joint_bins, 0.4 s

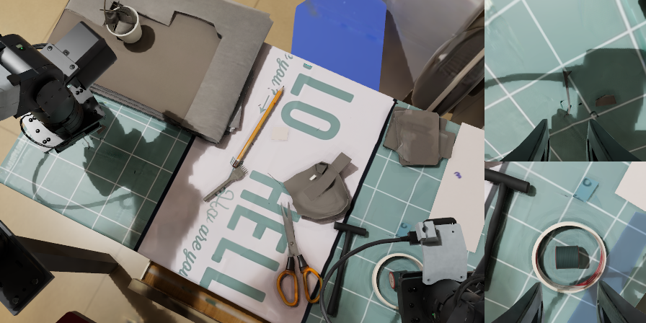R joints 12 113 90 -55 -9 -36, 407 -194 96, 17 20 -96, 76 -65 0, 39. L joints 3 87 50 -55 -4 -75, 227 334 47, -5 7 -100, 98 -20 -6, 28. Camera 239 -16 826, 17 16 -97, 69 -73 0

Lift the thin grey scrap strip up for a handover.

128 128 128 128 128 128 100 128 134 117 144 128 128 70
